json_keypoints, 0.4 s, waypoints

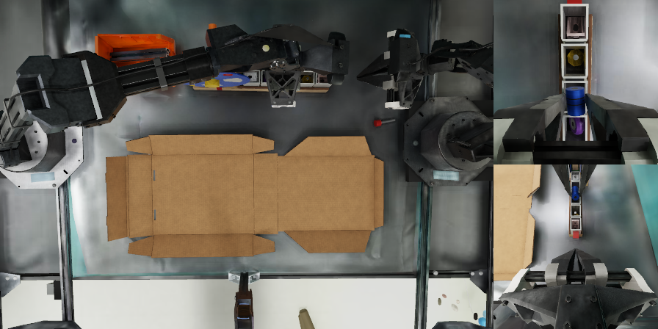R 139 -260 76, 1 65 -76, 100 -1 0, 0. L 141 -94 85, 0 -24 -97, -100 2 -1, 18. Camera -22 5 864, -3 -1 -100, 0 -100 1
{"right": {"points": [137.8, -339.0, 166.5, 128.8, -260.3, 75.8, 148.8, -260.6, 75.8]}, "left": {"points": [141.3, -65.4, 201.2, 122.2, -93.2, 84.5, 160.5, -94.0, 84.7]}}

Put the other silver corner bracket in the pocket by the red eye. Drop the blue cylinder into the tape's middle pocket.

{"right": {"points": [138.4, -339.9, 165.9, 129.6, -260.6, 75.6, 149.6, -260.9, 75.6]}, "left": {"points": [142.1, -66.3, 196.1, 132.5, -94.7, 79.5, 152.4, -95.2, 79.7]}}
